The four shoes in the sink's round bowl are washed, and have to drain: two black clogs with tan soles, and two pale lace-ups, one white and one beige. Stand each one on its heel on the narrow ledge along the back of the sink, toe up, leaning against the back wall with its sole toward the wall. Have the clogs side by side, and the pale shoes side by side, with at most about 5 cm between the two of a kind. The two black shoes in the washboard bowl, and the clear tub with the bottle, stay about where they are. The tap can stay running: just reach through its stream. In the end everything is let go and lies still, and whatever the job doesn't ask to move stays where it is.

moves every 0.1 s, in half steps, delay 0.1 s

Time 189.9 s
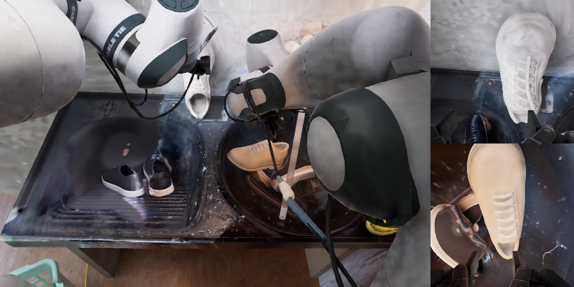C553 R548672393523597502472504596041e550548290 L474625401492587549600506507089e439539262

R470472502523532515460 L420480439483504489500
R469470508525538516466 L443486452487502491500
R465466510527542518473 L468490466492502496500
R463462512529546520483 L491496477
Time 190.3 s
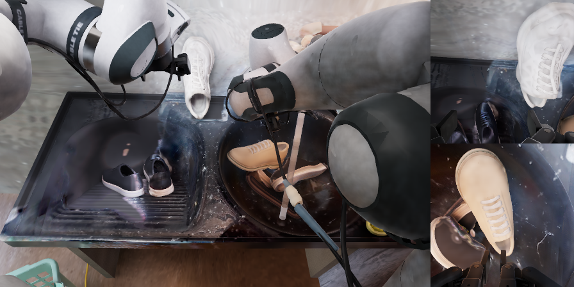C553 R545667394518598509488493599007e552545284 L464623396497590544600501505089e433538256

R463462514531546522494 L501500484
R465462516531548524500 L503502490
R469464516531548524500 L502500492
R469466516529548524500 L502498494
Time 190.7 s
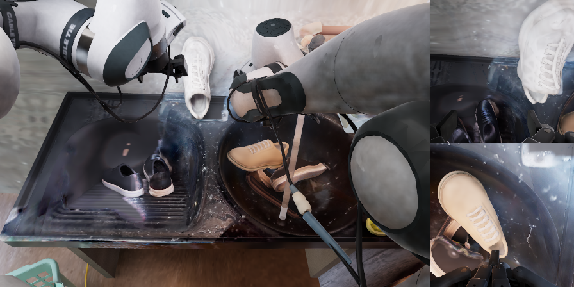C553 R541661396512597520512479597000e555543279 L464623394497590543600501505089e432538255

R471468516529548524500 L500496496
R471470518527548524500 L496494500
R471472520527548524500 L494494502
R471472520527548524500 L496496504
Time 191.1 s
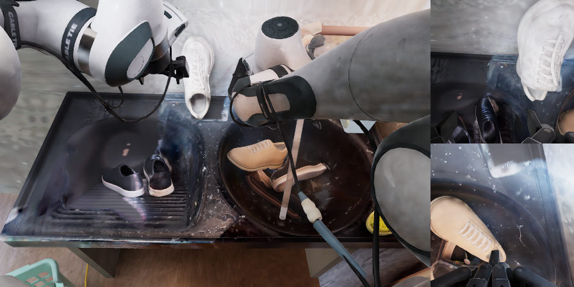C553 R537656398507595530538470588000e557541275 L465623393497591542600501505089e432538255

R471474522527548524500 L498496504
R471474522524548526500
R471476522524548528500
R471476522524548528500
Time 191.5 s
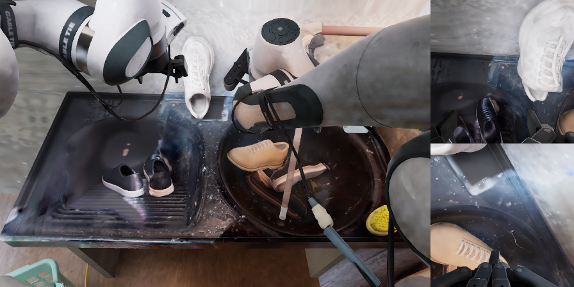C553 R533651401505592539561466572000e558541273 L464622393497591542600501505089e432538254

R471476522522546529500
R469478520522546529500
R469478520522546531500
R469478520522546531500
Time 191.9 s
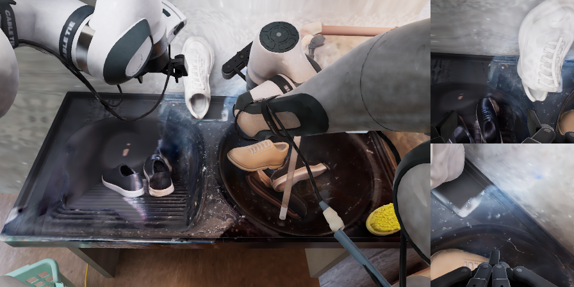C553 R530648403503588548580469552000e558540272 L464622394497590542600501505089e432538254

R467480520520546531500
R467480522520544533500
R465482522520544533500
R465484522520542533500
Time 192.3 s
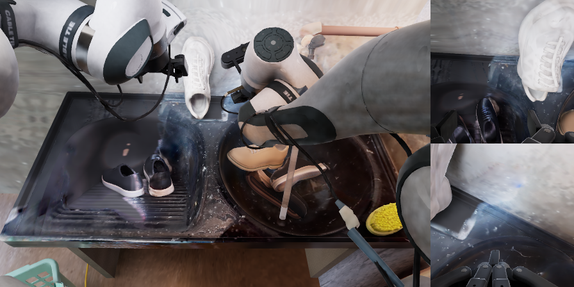C553 R526644406502583556593478529000e559540272 L464622394497590542600501505089e432538254

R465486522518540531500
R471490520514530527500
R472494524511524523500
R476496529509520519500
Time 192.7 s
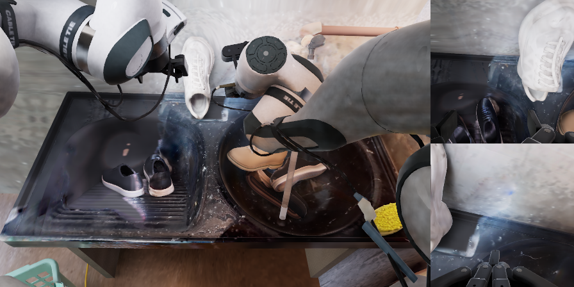C553 R523642406502579562599489511000e559540272 L464623394497591542600501505089e433538254

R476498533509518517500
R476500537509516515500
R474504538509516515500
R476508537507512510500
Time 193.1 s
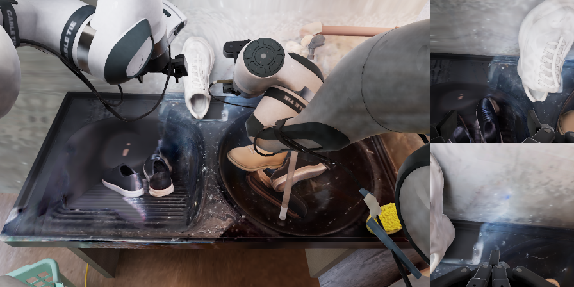C553 R521641408502577564600496502000e558540272 L464623394497591542600502505089e433538255

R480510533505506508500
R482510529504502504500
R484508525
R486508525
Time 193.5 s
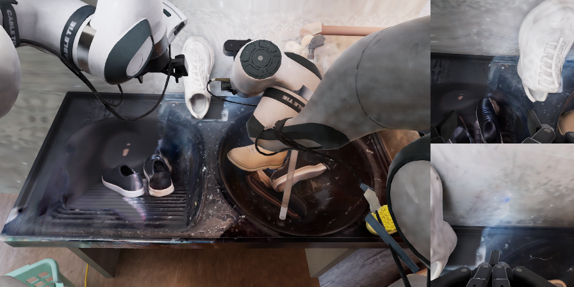C553 R521641409502576565600498499000e557541273 L464623394497591542600502505089e433538255

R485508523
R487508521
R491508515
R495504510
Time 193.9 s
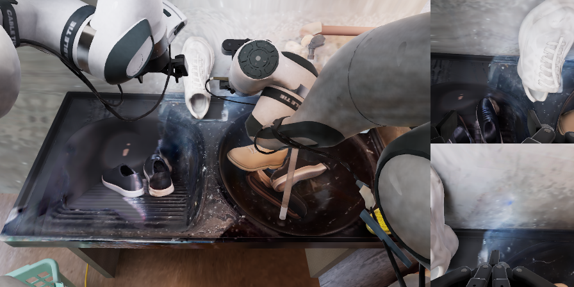C553 R519642411501575566600499499000e556541275 L464623394497591542600502505089e433538255

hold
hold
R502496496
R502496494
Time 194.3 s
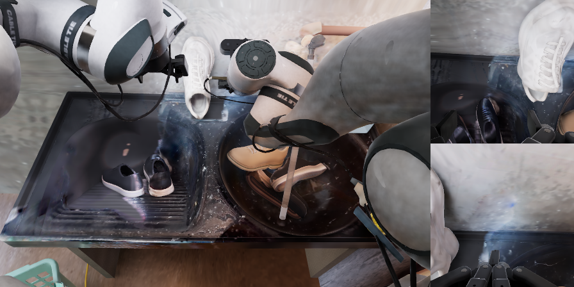C553 R519642412501575566600499499000e555542277 L464623394497591542600502505089e433538255

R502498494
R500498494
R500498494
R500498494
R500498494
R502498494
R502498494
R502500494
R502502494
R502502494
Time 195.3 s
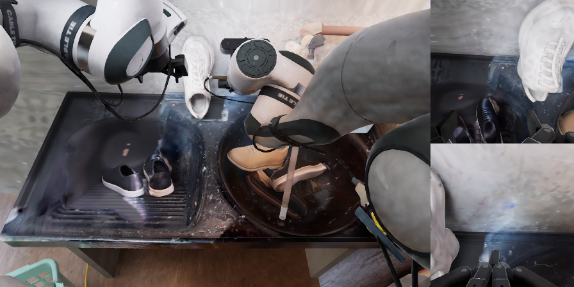C553 R519642412501575566600499499000e555542276 L464623394497591542600502505089e433538255

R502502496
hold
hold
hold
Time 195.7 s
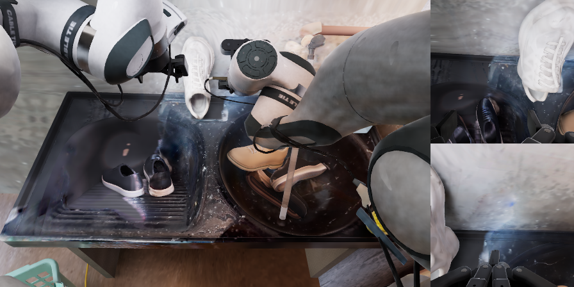C553 R519642412501575566600499499000e556542276 L464623394497591542600502505089e433538255

hold
R502508496495488492500
R505518490491474483500
R507526486486464475540
R505530482484460471540
R505530482484458471540
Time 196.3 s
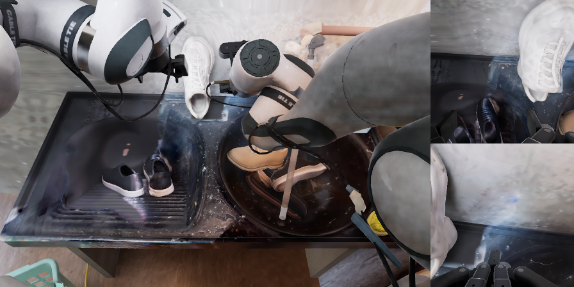C553 R520645410500578562599490513014e556542276 L464623394497591542600502505089e433538255

R507532480482456469540
R509534481480456469540
R511536481480456469540
R511536483480454471540
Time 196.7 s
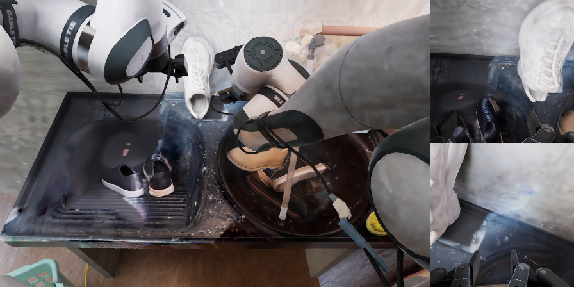C553 R521649407499583555591478534053e555542276 L464623394497591542600502505089e433538255

R513538483478454473537
R515540485478454473527
R515540487478454475517
R515542491475452476507
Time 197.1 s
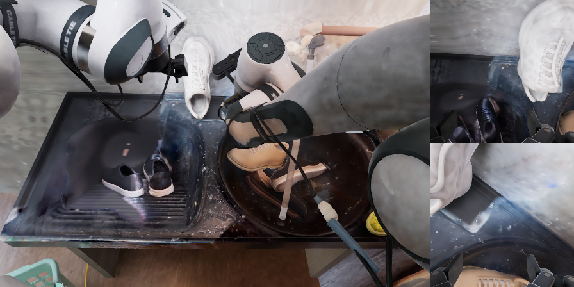C553 R523653403500589547578471556090e555542276 L464623394497591542600502505089e433538255

R514542493475452478500
R516542499475452478500
R516542503475452480500
R514542505475452482500
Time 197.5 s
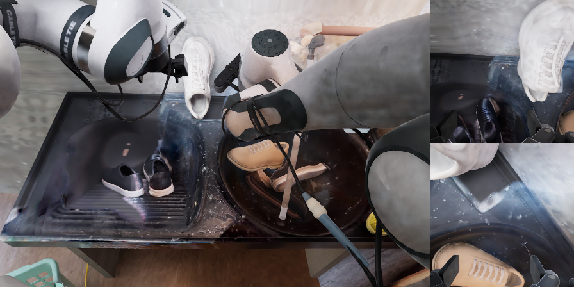C553 R527659400501593536559471575089e555542278 L464623394497591542600502505089e433538255

R514542505473452484500
R514542507473452486500
R514542507473452486500
R513542509473452488500
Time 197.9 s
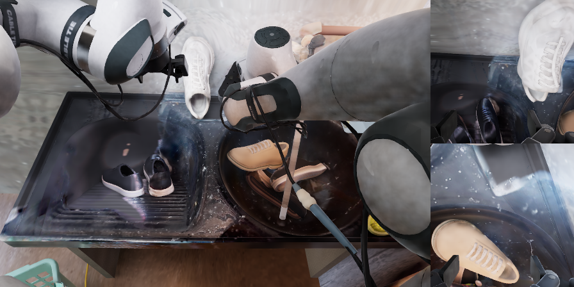C553 R531664397503597524537477590089e554544281 L464623394497591542600502505089e433538255

R511544509473452490500
R511544509472450492500
R511544509472450492500
R511544509472450494500
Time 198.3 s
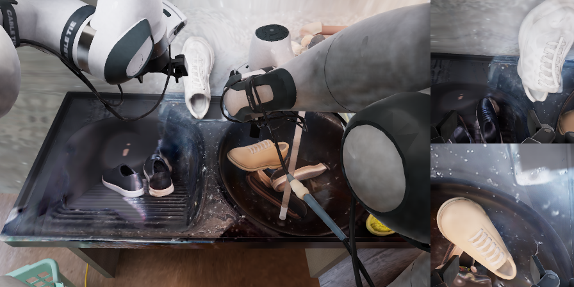C553 R535669395505599512513487598089e554546286 L464623394497591542600502505089e433538255

R511544511472452496500
R509544511470452496500
R509544511470452498500
R509546513470450500500
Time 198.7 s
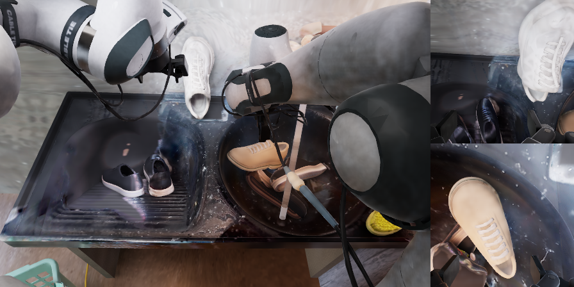C553 R539674394509600501489500599089e553549291 L464623394497591542600502505089e433538255

R509544515472452502500
R503536516480464503500
R499534516484472503500
R497530514488478505500
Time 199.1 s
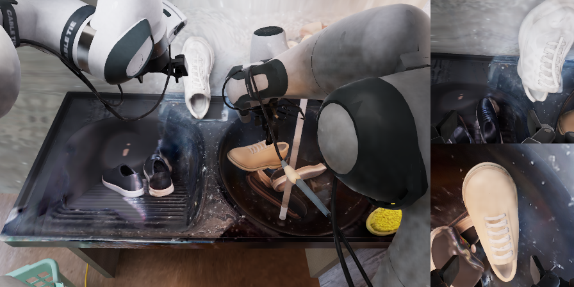C553 R542678393511599492470511595089e553552296 L464623394497591542600502505089e433538255

R495530512488480505500
R497528512488482505500
R499528512488484503500
R497530514490484503500
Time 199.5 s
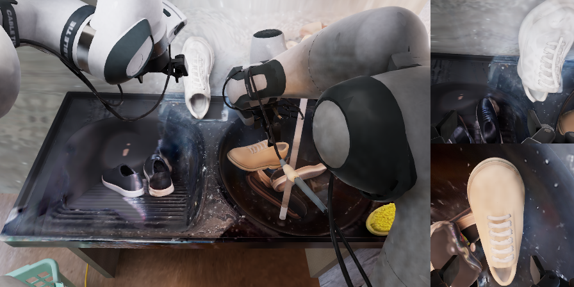C553 R543681393512599488462515591089e553553299 L464623394497591542600502505089e433538255

R495526514492486503500
R495522514494490504500
R493516514494492504500
R493512514496494504500
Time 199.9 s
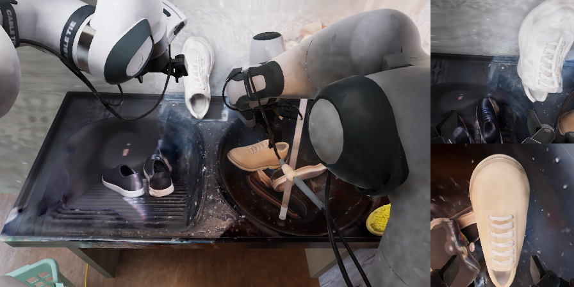C553 R543683393512598487459517589089e553555300 L464623394497591542600501505089e433538255

R493510514496496504500
R493510514496496504500
R495510512
R495508510
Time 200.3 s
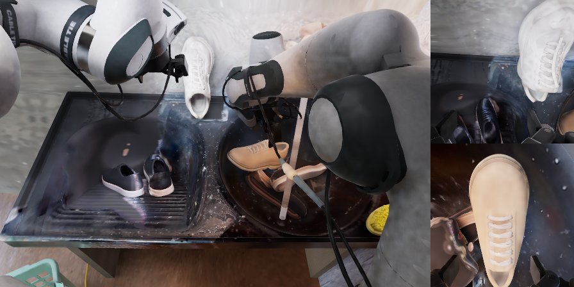C553 R543683394512598486457518588089e553556302 L464623394497591542600501505089e433538255

R496506506
R496502502
R496498498
R496496496
